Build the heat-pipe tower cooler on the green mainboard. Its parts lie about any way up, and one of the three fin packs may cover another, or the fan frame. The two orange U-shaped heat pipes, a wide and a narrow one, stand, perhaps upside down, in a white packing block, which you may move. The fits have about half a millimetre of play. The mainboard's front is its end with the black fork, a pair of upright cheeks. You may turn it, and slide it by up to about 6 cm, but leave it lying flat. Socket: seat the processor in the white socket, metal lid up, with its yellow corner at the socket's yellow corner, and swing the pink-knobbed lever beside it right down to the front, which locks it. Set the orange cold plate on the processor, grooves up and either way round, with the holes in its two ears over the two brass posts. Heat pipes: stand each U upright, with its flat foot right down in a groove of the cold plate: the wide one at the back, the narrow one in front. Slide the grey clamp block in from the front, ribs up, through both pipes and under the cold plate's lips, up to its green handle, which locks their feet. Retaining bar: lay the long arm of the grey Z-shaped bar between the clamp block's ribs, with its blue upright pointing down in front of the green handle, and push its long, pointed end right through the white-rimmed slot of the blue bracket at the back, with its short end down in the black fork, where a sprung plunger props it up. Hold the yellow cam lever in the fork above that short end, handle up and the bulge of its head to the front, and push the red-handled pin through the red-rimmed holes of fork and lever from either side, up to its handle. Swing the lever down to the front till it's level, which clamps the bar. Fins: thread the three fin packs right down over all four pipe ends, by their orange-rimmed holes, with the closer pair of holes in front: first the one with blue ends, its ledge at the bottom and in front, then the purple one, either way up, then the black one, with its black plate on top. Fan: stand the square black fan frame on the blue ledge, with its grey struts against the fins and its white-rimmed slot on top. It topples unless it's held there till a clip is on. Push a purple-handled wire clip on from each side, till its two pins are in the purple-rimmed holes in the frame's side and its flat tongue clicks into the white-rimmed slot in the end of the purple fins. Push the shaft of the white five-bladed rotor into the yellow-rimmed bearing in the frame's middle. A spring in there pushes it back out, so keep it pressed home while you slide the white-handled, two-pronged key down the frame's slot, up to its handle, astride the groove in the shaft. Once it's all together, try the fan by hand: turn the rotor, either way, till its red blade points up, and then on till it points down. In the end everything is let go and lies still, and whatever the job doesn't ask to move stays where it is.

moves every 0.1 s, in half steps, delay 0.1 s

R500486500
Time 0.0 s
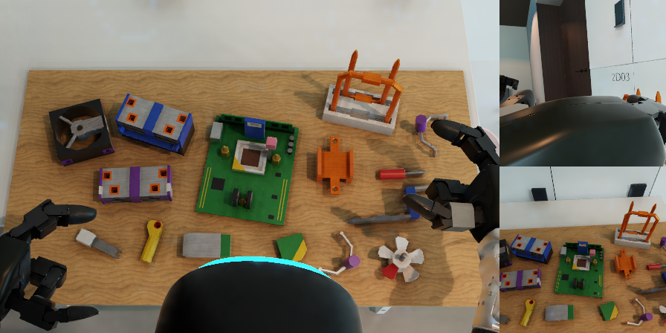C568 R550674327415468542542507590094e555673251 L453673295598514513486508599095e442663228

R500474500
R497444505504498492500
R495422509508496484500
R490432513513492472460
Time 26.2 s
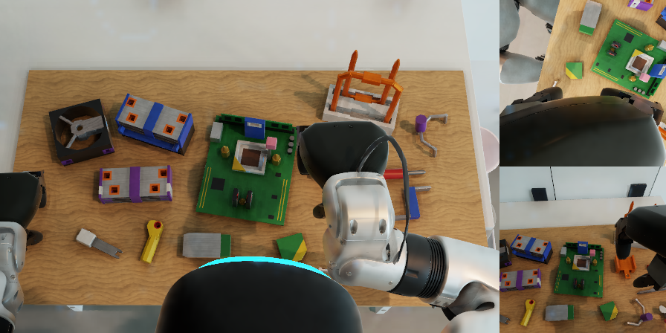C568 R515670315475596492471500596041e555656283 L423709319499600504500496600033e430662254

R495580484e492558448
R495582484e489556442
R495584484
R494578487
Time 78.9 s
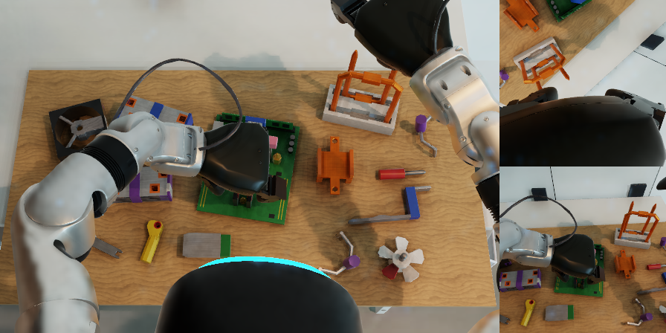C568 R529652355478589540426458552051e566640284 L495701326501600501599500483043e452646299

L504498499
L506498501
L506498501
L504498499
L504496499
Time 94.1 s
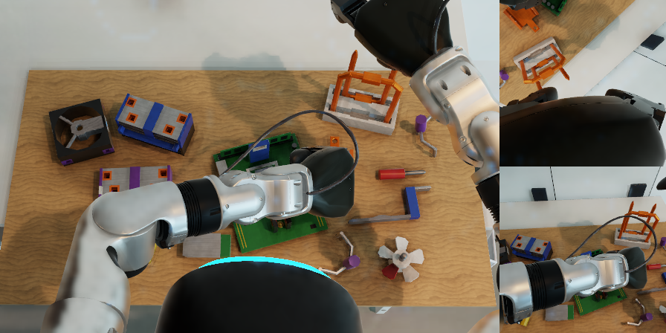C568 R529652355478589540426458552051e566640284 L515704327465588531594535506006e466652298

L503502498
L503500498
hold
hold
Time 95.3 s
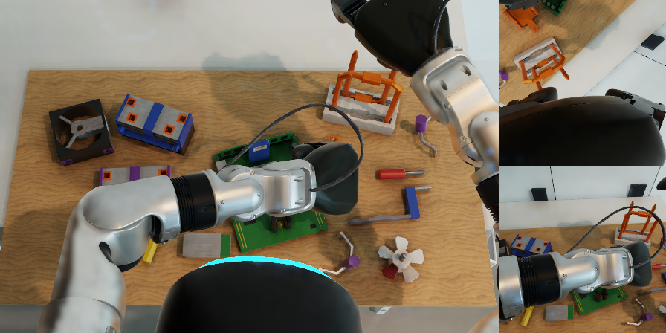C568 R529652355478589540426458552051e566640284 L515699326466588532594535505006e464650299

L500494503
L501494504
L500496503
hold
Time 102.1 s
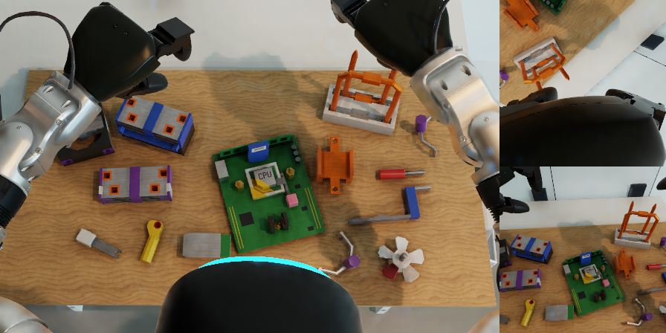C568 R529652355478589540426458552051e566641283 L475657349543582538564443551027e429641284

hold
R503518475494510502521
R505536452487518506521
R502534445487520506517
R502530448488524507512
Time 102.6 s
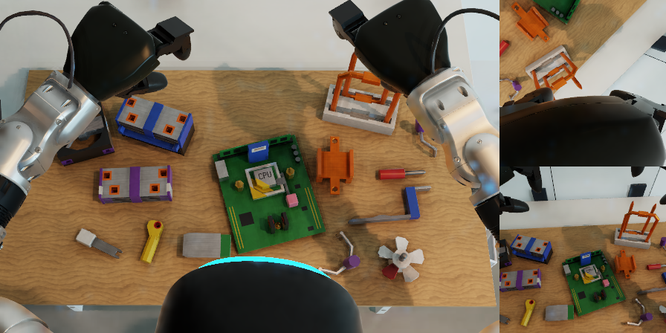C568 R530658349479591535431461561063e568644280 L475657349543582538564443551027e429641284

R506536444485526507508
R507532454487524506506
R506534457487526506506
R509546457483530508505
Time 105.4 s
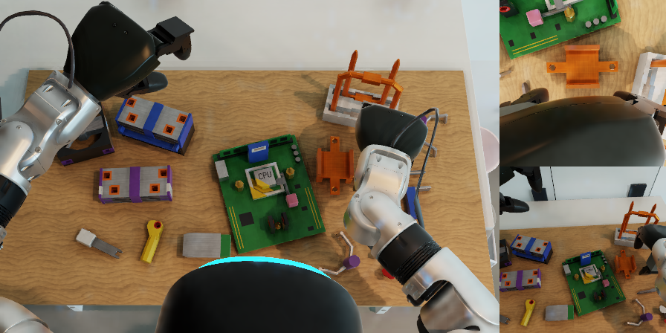C568 R535701338474596502505499600068e552663279 L475657349543582538564442551027e429641284

R495506494
R495504497
R496502498
hold
hold
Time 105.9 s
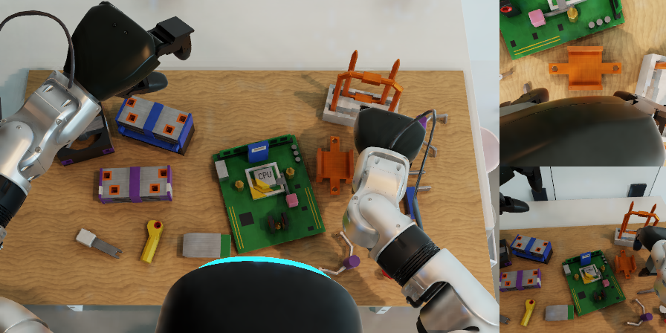C568 R534702338474597501505500600068e552663279 L475657349543582538564442551027e429641284

hold
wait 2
R498506501
R497512502
R498516501
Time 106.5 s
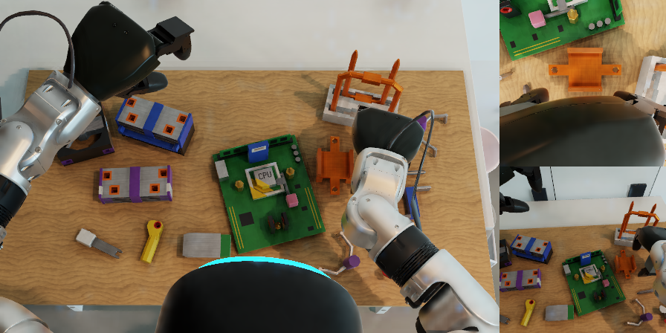C568 R533703338474597502504499600068e552663279 L475657349543582538564442551027e429641284

R500518500
R498518501
R498518501
R498518501
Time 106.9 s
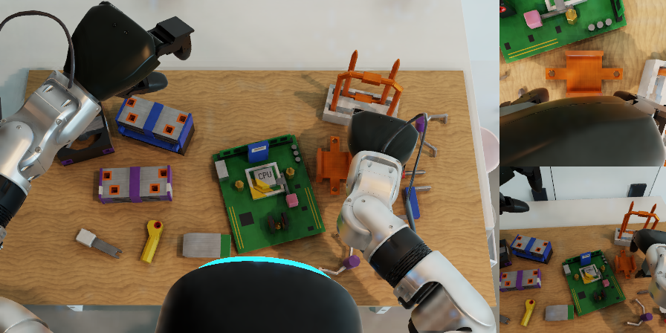C568 R533705338475597502503499600068e550664279 L475657349543582538564442551027e429641284

R500518500
R502514499500502500460
R502508499500502500460
R502504499500500500460
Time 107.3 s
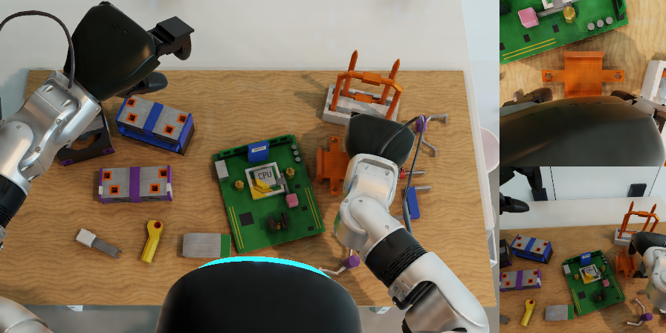C568 R532707338475597502504498600047e549665278 L475657349543582538564442551027e429641284

R502502499498500501460
R502502499498500501465
R502502499498502501465
R502502499498502501465
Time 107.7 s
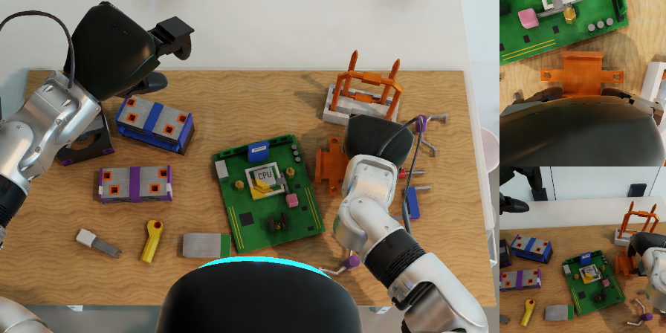C568 R532707338475597503503498600040e549665278 L475657349543582538564442551027e429641284

hold
hold
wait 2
R502488499
R502476499
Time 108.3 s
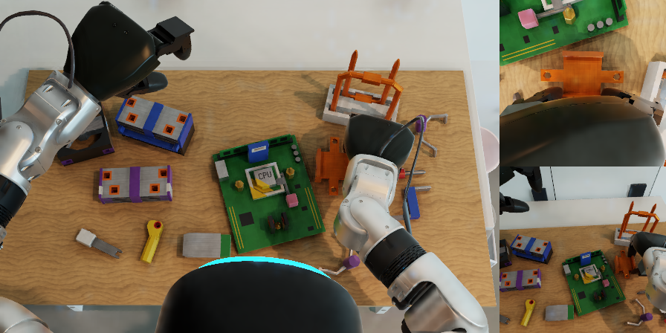C568 R533707338474597502504499600040e550665278 L475657349543582538564442551027e429641284

R492448493505496509490
R482422494512492518490
R473424488518488529490
R468438485519486536490
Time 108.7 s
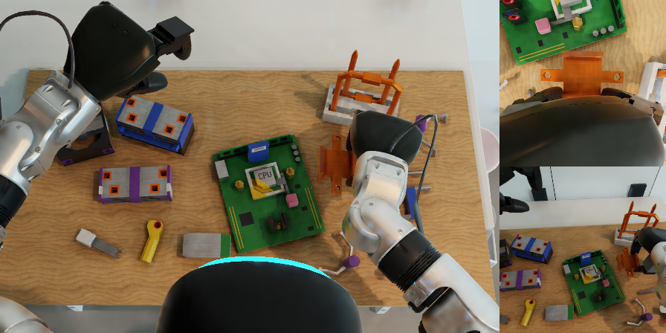C568 R532698336466594504502497600040e554664276 L475657349543582538564442551027e429641284

R467452481520486541490
R468452485522486541490
R468452485522488541490
R470452485522488541490
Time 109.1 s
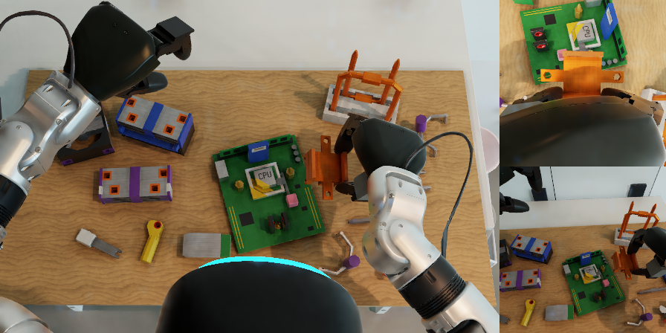C568 R526693331444583508497488599040e558667268 L475657349543582538564442551027e429641284

R472454484522486541490
R472456484523486538490
R472454484523486538490
R472456484521488539490
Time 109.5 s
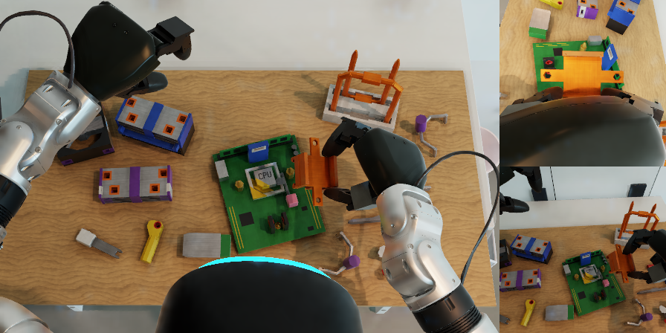C568 R522688328427567511494477597040e558669261 L475657349543582538564442551027e429641284

R469456481522486541490
R469456481522486541490
R470456478522486541490
R470458478521488542490
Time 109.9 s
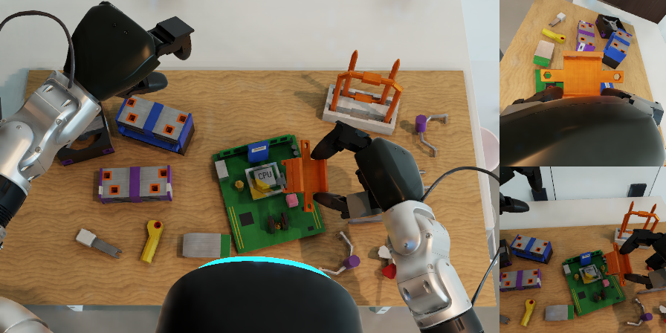C568 R517682324412547512494465594040e557671255 L475657349543582538564442551027e429641284

R471462477521488542490
R471462477521486542490
R473462476520486541490
R473462476518486542490
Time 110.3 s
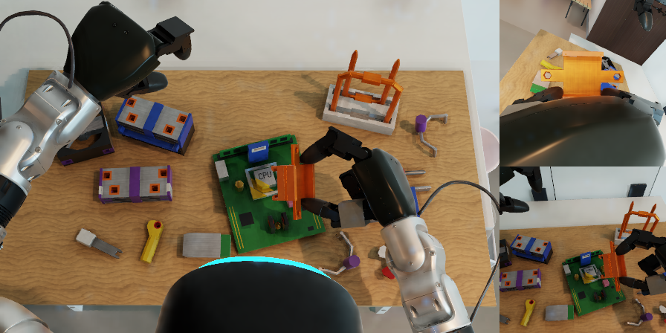C568 R513676320403524509497455589040e555673251 L475657349543582538564442551027e429641284

R473462476518488542490
R473464473518488542490
R473464473518488542490
R472464471518486542490
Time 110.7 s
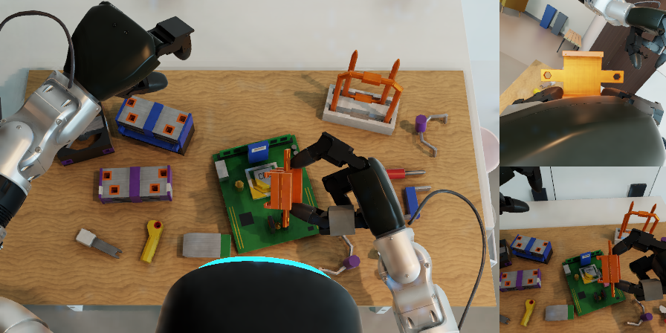C568 R509672317400503504502447585040e552674250 L475657349543582538564442551027e429641284

R478472476515490534490
R484480480509492524490
R490488487506494513490
R493492491503496507490
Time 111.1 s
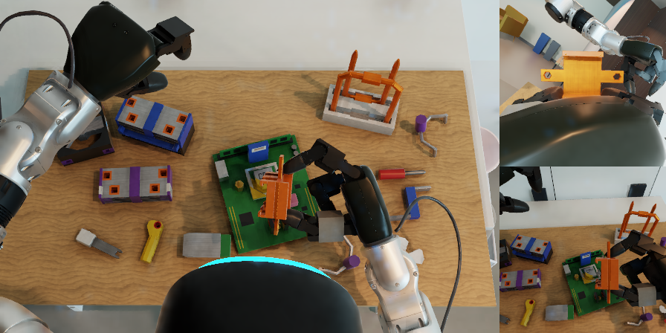C568 R506668314401486499507441581040e549675250 L475657349543582538564442551027e429641284

R495494494502498506490
R495492494
R493492495
R495492494
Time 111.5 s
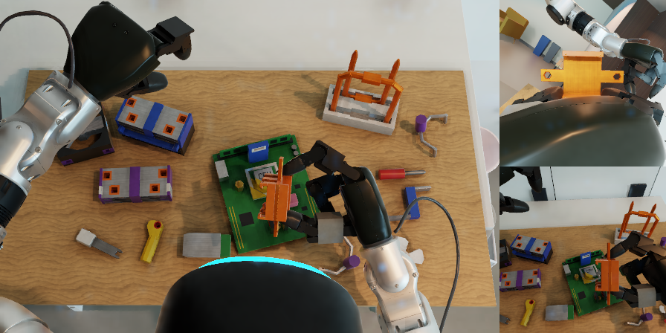C568 R506668314401486498507441580040e549675250 L475657349543582538564442551027e429641284

R496494495
R498494497
hold
hold
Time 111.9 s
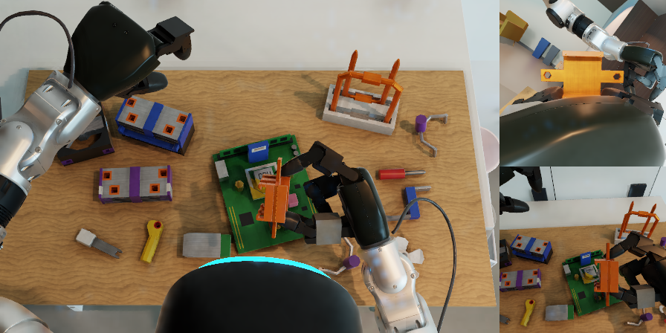C568 R506667313401484498508441580040e548676249 L475657349543582538564442551027e429641284

hold
hold
L505500483494504487540
L509500467486506473540
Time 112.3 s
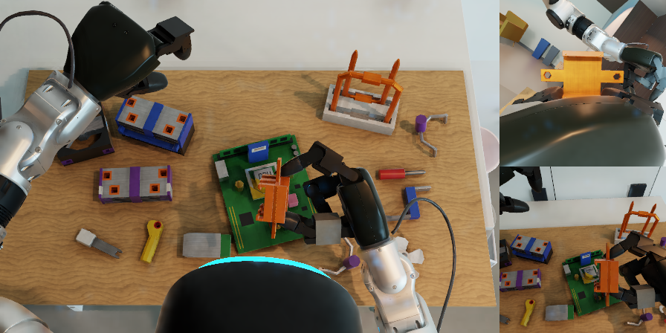C568 R506667313401484498508441580040e548676249 L475658349544581538564442551035e428642283

L515500455481510464536
L517494453482510461524
L515492455482510461516
L515494455482508461511
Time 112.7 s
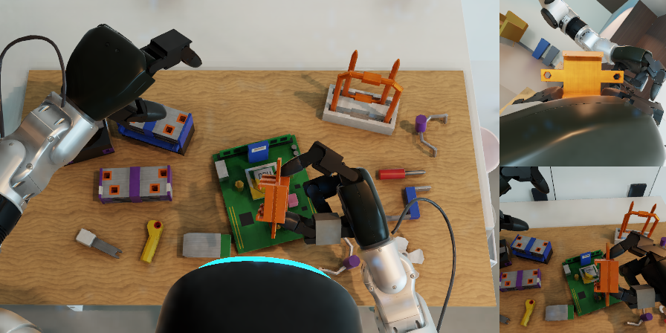C568 R506667313401484498508441580040e548676249 L477659341563573525553436555063e427644279

L514494453482508461508
L515494452480510459507
L514492453482510461506
L515494455482510461505
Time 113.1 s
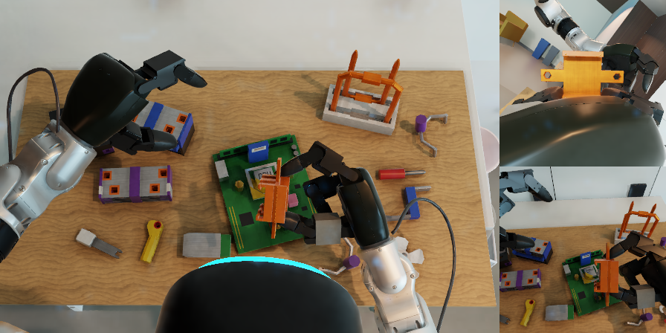C568 R506667313401484498508441580040e548676249 L479659334578561515542432561067e426646275

L515496452480510459500
L515496452480510459500
L517496451480510459500
L518496452480510459500
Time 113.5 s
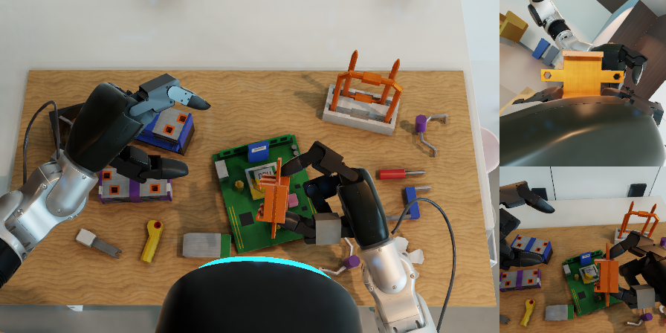C568 R506667313401484498508441580040e548676249 L481659326590543505529431567067e425649272

L517498451480510459500
L517500451480510459500
L520502448479512461500
L522502447479512461500
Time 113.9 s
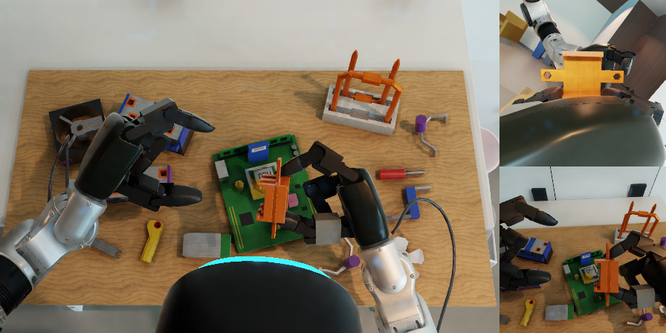C568 R506667313401484498508441580040e548676249 L484658318598517496515434574067e426654267

L528502452482510468500e514534473
L531500462486508476500e515532478
L530500471489506483500
L526502474491506489500
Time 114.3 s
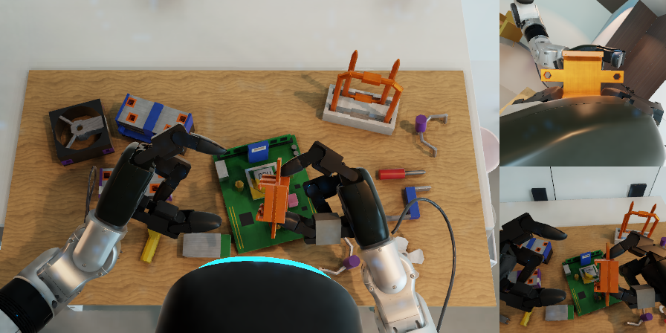C568 R506667313401484498508441580040e548676249 L488658312600500492507438578067e428659264

L523506477493506491500
L521506481493504495500
L519506485
L519506485
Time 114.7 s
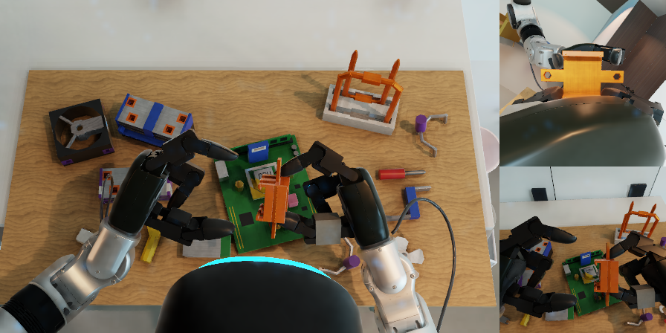C568 R506667313401484498508441580040e548676249 L492658310599495491504440580067e430661264

L522508485
L522506485
L516506488
L511504488
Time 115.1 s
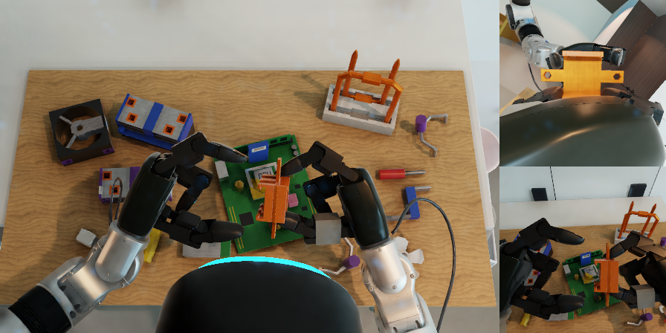C568 R506667313401484498508441580040e548676249 L494658310599495491504440580067e431662264

L507504489
L507504489
L507504489
L507504489
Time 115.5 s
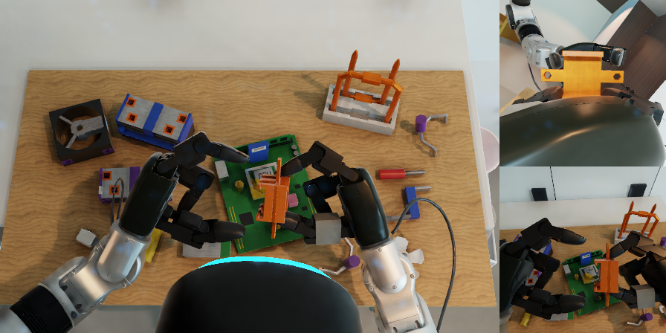C568 R506667313401484498508441580040e548676249 L494658310599495491505440580067e431662264

L505504491
L502504493
L500502497
hold
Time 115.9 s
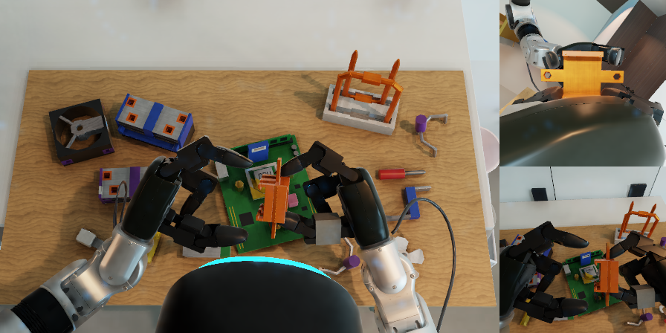C568 R506667313401484498508441580040e548676249 L495658309599495490505441581067e431662263

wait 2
L509500498
L516498498
L514500499
L513500500
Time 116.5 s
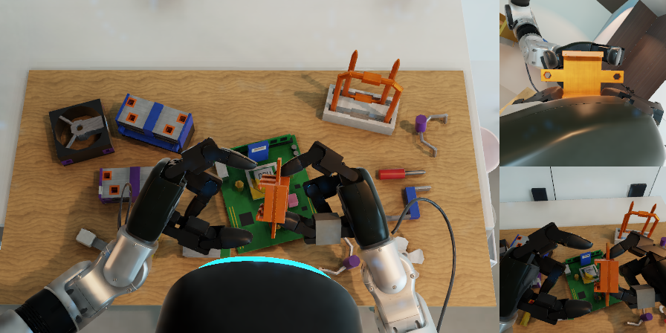C568 R506667313401484498508441580040e548676249 L497658308599495489505441581067e432663264

L513500500
L514498499
L514498499
L516498498
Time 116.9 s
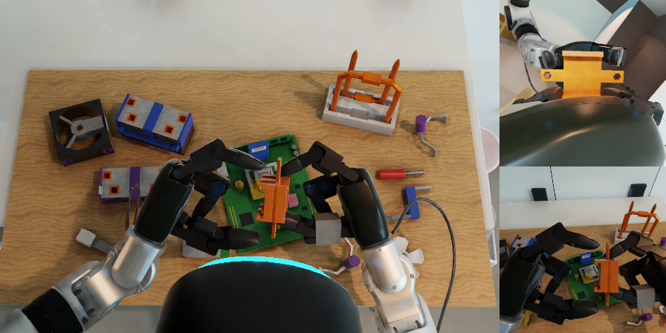C568 R505667313401484498508441580040e548676249 L498658308599495490505442581067e433664264

L516498498
L512498498
L506498501503500500460
L503500500503500500460
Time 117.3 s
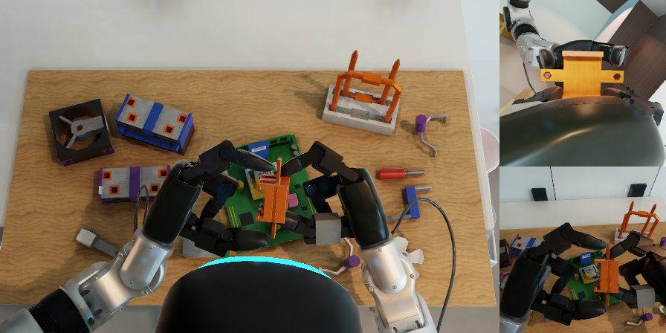C568 R505667313401484498508441580040e548676249 L501658308599495490505441581061e434665264

L501500502502500499460
L501500502502500499460
L500500500500500500466
L500500500500500500466
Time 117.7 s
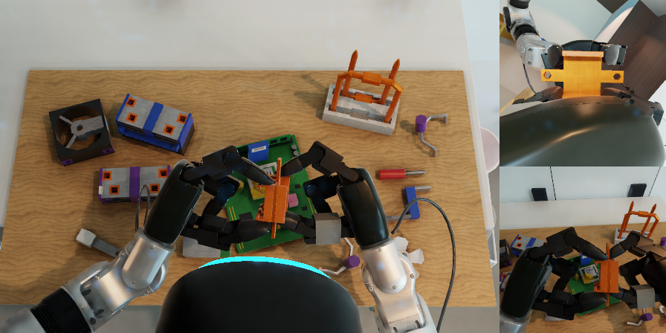C568 R505667313401484498508441580040e548676249 L501658308599494489505441581039e434665264

L500498500500500500466
hold
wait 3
R500500500500500500527
R500500500500500500527
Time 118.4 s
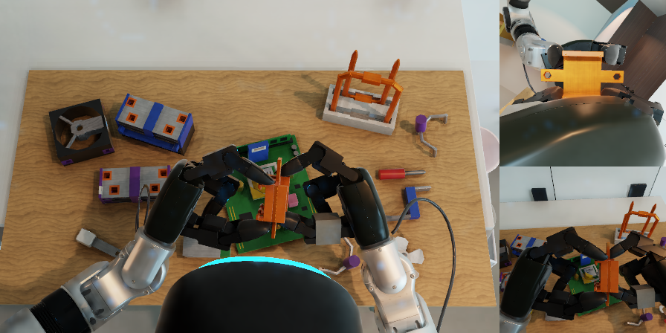C568 R506667313401484498508441580040e548676249 L501658308599495490505441581039e434665264

R500502500500500500522
R500500500500500500514
R500502500499500498510
R501502502499500498507
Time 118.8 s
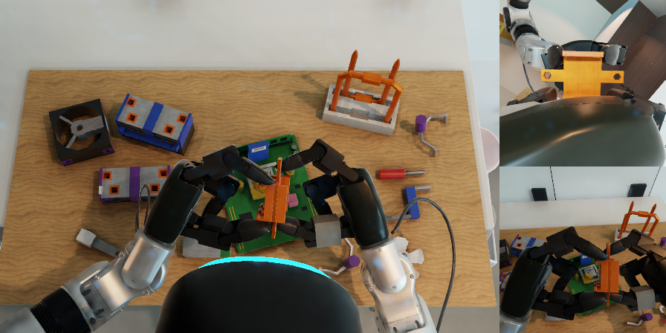C568 R505667313401484498508441580054e548676249 L501658308599495489505441581039e434665265

R500502500500500500506
R500500500500500500505
R500500500500500500505
R508502501500500500505
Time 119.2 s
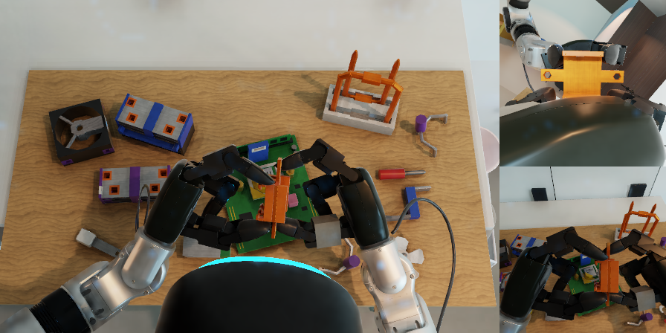C568 R505667313401484498508441580055e548675249 L501658308599495489505441581039e434665265

R516504500500500500505
R530504502
R535504503
R535504503
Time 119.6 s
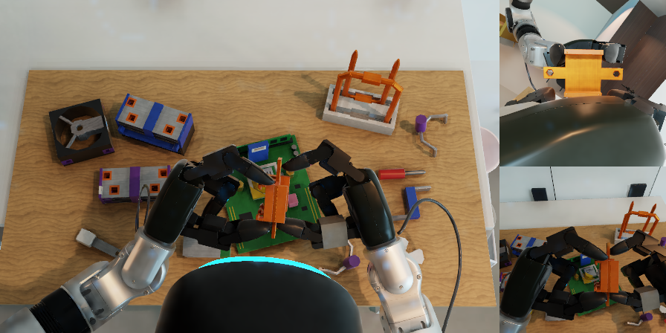C568 R509668313401484497507441580056e550675249 L501658308599495489505441581039e434665265

R524502501
R521502504
R520502502
R522502503
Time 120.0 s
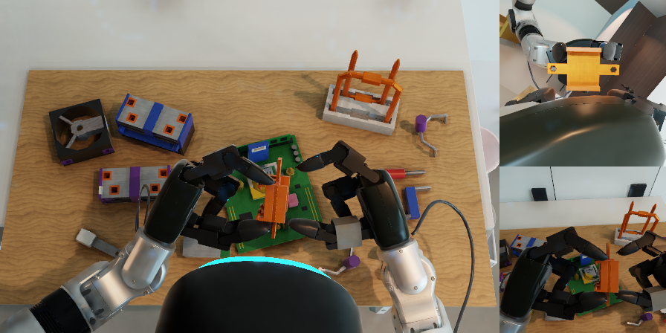C568 R512669313401483497508441581056e551675249 L501658308599495489505441581039e434665265

R522500503
R522502503
R521500504
R515500503
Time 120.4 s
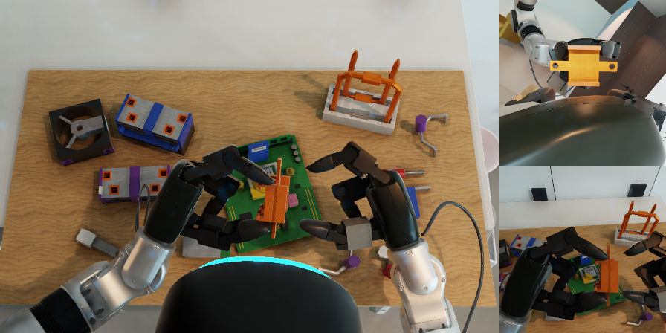C568 R515669313401483497508441581056e552674249 L501658308599495489505441581039e434665265

R510498503
R507498502
R505498503
R505498503
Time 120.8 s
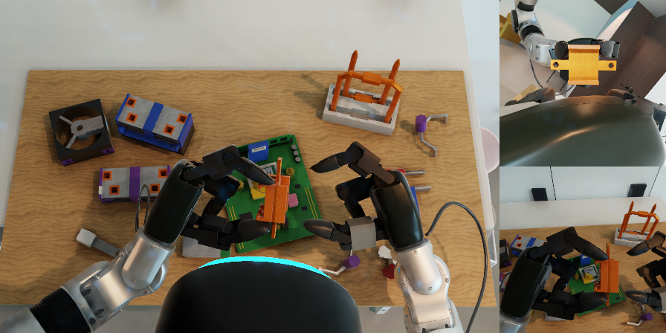C568 R516669314401483497508441580056e553674249 L501658308599495489505441581039e434665265

R505498503
R504498502
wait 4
R513502500
R526504500
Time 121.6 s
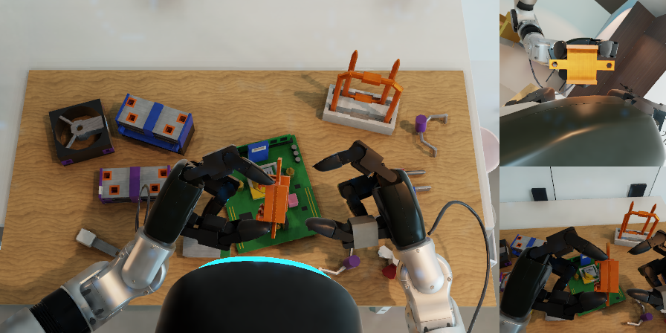C568 R517669314401483498508441580056e554673250 L501658308599495489505441581039e434665265

R531500503503500485500
R531494506508500471500
R515488509512500460460
R499488508512500457460
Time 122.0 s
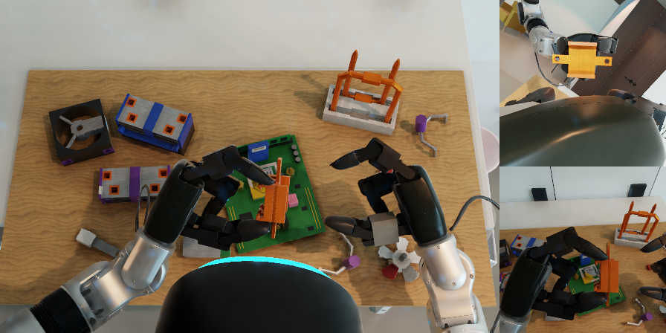C568 R522668315400497497499438578050e558671251 L501658308599495489505441581039e434665265

R490492513512502457461
R488498514513502456475
R487506518512502454487
R485514520512502454500
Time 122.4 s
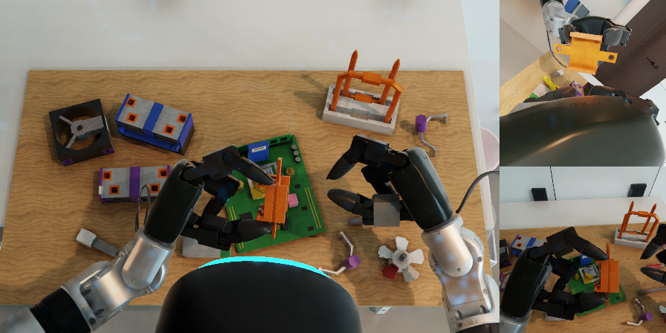C568 R520667317403523498482434573008e561669253 L501658308599495489505441581039e434665265

R482520522512502454500
R482526522512502454500
R483528524512504454500
R483530524512504454500
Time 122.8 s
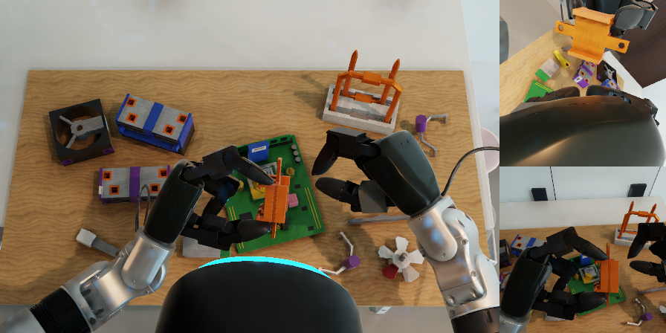C568 R516671320412548500465436568007e562668257 L501658308599495489505441581039e434665265

R483534524514504453500
R485536522514502453500
R486544521512502454500
R488550520513502456500
